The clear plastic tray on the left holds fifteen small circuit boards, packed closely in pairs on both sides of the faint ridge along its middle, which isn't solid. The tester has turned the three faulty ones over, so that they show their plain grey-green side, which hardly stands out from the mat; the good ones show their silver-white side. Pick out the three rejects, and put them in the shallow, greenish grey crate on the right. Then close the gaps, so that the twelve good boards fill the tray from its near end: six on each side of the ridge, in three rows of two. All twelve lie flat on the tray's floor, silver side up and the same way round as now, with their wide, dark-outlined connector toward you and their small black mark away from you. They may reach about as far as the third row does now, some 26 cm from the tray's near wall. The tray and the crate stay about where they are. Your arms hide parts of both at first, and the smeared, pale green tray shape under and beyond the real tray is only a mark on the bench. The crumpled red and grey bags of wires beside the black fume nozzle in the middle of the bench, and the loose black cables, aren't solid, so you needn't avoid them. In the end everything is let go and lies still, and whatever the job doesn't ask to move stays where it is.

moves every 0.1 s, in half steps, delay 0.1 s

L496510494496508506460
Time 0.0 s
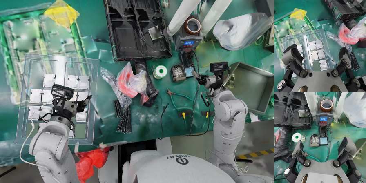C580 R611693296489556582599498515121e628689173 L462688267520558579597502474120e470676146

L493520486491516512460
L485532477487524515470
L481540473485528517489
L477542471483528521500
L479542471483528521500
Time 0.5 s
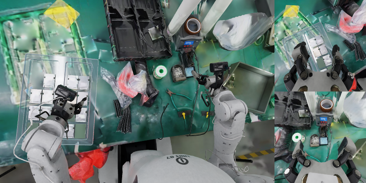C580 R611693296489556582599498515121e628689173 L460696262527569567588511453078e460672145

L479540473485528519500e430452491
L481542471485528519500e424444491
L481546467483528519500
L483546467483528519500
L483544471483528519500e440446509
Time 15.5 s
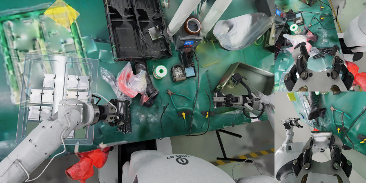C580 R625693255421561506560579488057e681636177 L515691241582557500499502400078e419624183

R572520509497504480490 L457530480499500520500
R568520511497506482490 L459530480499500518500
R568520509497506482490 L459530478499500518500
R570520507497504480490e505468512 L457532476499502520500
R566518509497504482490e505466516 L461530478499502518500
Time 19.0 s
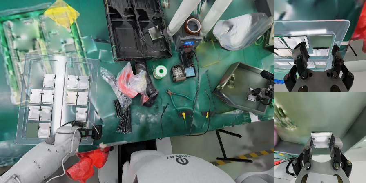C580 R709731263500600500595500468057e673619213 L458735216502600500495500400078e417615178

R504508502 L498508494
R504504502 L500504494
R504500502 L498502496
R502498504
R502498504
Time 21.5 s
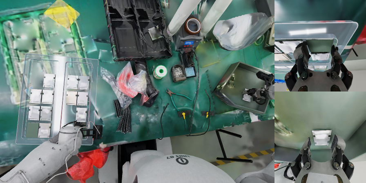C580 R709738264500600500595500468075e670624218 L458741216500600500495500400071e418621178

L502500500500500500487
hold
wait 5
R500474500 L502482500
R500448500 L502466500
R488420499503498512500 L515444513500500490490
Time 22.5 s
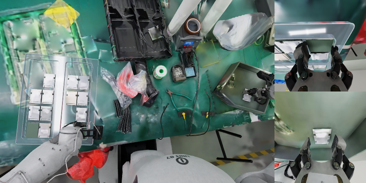C580 R710733264501600500595499468075e672621216 L458738215500600499495499400071e418618178

R474406497505496524500 L531432521501500480490
R452414496507496526500 L543432530503500474490
R430428497507496526500 L549440532501500472490
R420452494505496526500 L547450530501500476490
R426468497505498522500 L543458530503500480490
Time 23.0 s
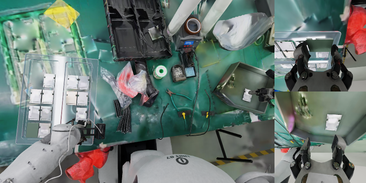C580 R696714263478598503594522473075e677611204 L469724220522598499496499400071e418609177

R434480491503498518500 L539464524501500482490
R432480491503496520500 L539466524501500480490
R428480491503496520500 L541464526503500480490
R432482493503498520500e514518457 L535468526503498482490
R432482491503496520500e514524457 L537466526501500482490
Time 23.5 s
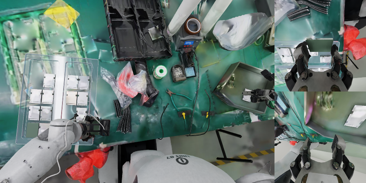C580 R679709260462592504589538475075e680611195 L481716225539592499497500400071e418608177

R428478495505496520500 L541466526501500480490
R430478495505496518500 L541466528503500480490
R430480493505498520500 L539468524501500482490
R426480493505498520500 L541466526501498480490
R428482495505496520500e503528476 L541466526501498480490
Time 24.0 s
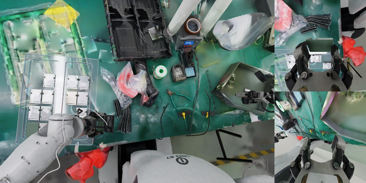C580 R662704258448585505583552478075e682617187 L492708229555584499497500400071e418611178

R426478501505496522500e500478500 L539468524501500482490
R432478493503496518500 L541466526501500480490
R437482487501496516500 L539466526501500480490
R435482487501496516500 L539466526503500482490
R430480491503496518500 L543464524503498480490
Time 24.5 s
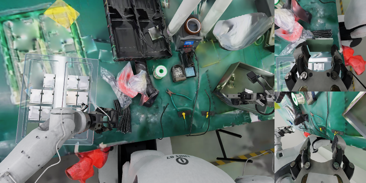C580 R642698257432573507571568483075e682616184 L503699235570572499498501400071e418617180

R432482489503494518500 L541466522501498480490
R432484489503496518500 L541468524501500480490
R428482491503496520500 L545466524501500480490
R433482487501496518500 L543468522501500480490
R430480491503496520500 L543470522501500480490
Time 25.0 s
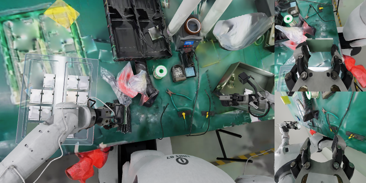C580 R627693256421562507560579487075e682616184 L513692239580560499498500400071e418623182

R426480489503496520500 L545470522501498480490
R428480491503496520500 L543470520501498480490
R430480491503496520500 L545472520501500480490e510544510
R428478491503496520500 L549472520501500480490e513548513
R430478491503496520500 L547474516501498480490
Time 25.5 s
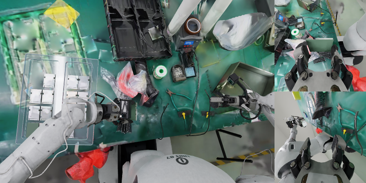C580 R610688253412547505547588491075e682623183 L525685243589545499499501400071e421632186

R428478493503496520500 L547476516501498480490
R426478493503496520500 L549478514501500480490
R430476493505496520500 L547480514501500480490
R430476493505496520500 L550482512499498480490
R426478491503496520500 L552484512499498480490
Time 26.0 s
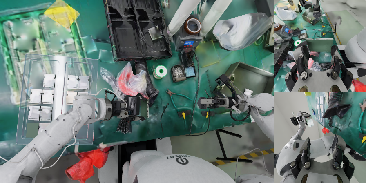C580 R593683252405532504531595495075e680637181 L538680247596528500500501400071e425644190

R428478491503496520500 L552484508499500480490
R430480491503496520500 L552488508499500480490
R426480491503496520500 L554490506501500480490e529538521
R428482491503496520500 L552494506499498482490e529534519
R434484493503496518500 L548496504499500484490
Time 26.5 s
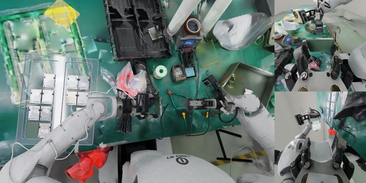C580 R576678250401515502515599498075e675651182 L552677248599511501501500400071e432654194

R442488493503496516500 L542496502501500486490
R450490494501496514500 L534498504501500488490
R458494496501498512500 L528500501498500490490
R468496499502498508500 L522500501498500492490
R476498499 L516500501
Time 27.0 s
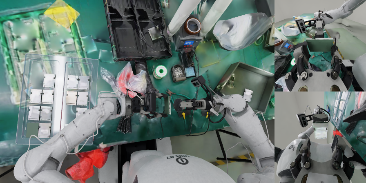C580 R565676249400504499504600500075e669661183 L560676249600501501501500400071e438661197

R480500499500500504500 L514502503
R482500499e486518499 L512502501
R484502497 L510500500e499494512
R486500499502500502500 L508500502e497492512
R484498499 L506498502
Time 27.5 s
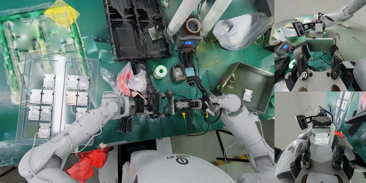C580 R562676249400502500502600500075e666665184 L564676249600500500501500400071e440662198

R484498499500498502500 L506500502
R488500497 L506500502
R494500498500500502465
R496502498500500500464
R496500500500500500476
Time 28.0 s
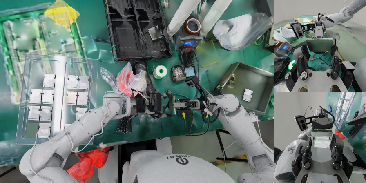C580 R560676249400501499501600500056e665666184 L565676249600500501501499400071e441662199

R496500500500500500485
R496500498500500500485
R496500498500500500485
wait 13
L500498498500500500514
L500498498500500500507
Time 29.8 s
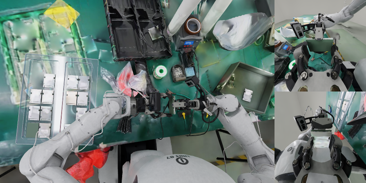C580 R559676249400501500501600500056e665666184 L564677249600500501501500400073e441662199

L500498498500500500505
R504500502
R504500502
R502500504
R526502505500500496490 L474500499500500504500
R550502504500502492490 L450502500502500508500
R567508513499506484490 L432504501501500514500
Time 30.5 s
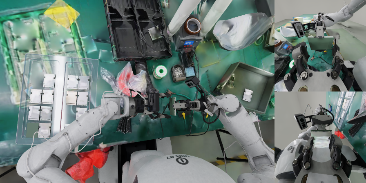C580 R563676248400503499503600500056e667663183 L560677249600504501501500400079e437659198

R569512515499506480490 L428502497499500516500
R563512515499504482490 L434504497501500516500
R561514517499504482490 L434506497501500516500
R565518521499506480490 L430508495501500518500
R563516521499506480490 L434510495501500516500
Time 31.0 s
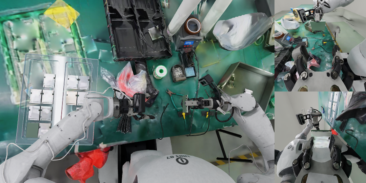C580 R580680252402521503521598499056e675651182 L540679248598519501501500400079e427645192

R563516521499506480490 L434512493501502516500
R567518523499506480490 L430514493501502518500
R563516523499506480490e512472495 L434514495501500518500
R563516523499506480490e510474496 L436516491501500516500
R567518523499506480490 L433518487501500516500
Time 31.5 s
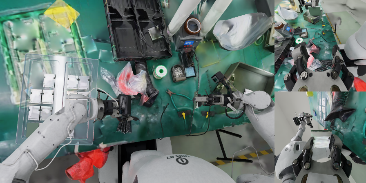C580 R593684256406535506535594496056e679643181 L526682246595532500500501400079e421633187

R565518521499506480490 L434518489499500516500
R563516521499506480490 L436520489499500518500
R565518523499506480490 L432524489501500518500
R563516523499506480490 L436522489501500516500
R563514523501506480490 L436524489499500516500
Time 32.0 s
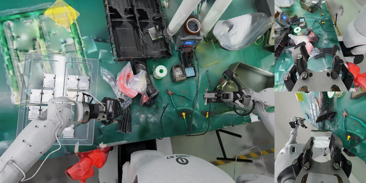C580 R608689260414550509550586493056e681637182 L509687243589546500499502400079e418622182

R567514525501506480490 L433526487499500518500
R565514523499506482490 L435526487499500518500
R563514523499506482490 L437528485499500516500
R565516523499506480490 L435530485499500518500
R563512523501506480490 L437530485499500518500
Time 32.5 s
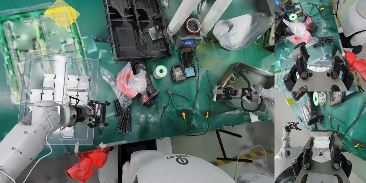C580 R624694265424565511564576490056e681635183 L493694240581559500498502400079e418613178

R563512523501506482490 L437528485499500516500
R567516521499506480490 L433530485499500516500
R561514523499506482490 L435528485499498516500
R559512523499506482490 L437528485499498518500
R563512525501506482490 L433530483497500518500
